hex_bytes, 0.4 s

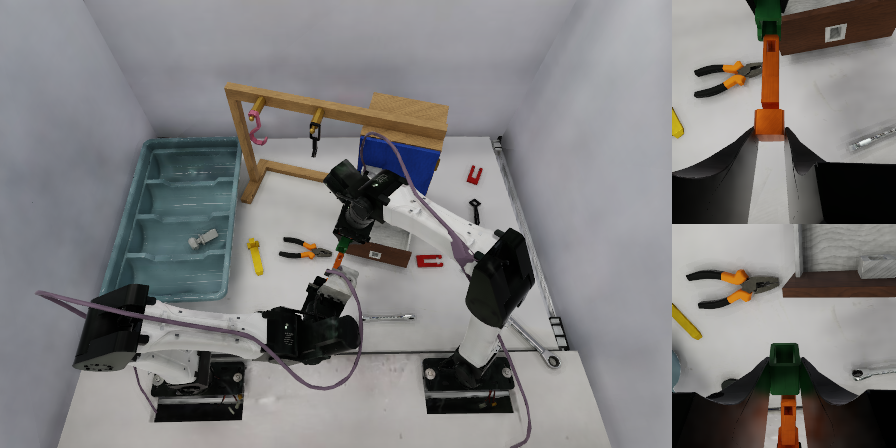R 34 780 452, -10 93 36, 92 23 -32, 23. L -8 783 323, 23 35 91, 93 20 -32, 23. Camera 942, 1 85 53, 100 -1 0

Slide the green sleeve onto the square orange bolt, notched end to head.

7C08087ED7F9804800FFF7FA7FA7FF8057F8812FFF
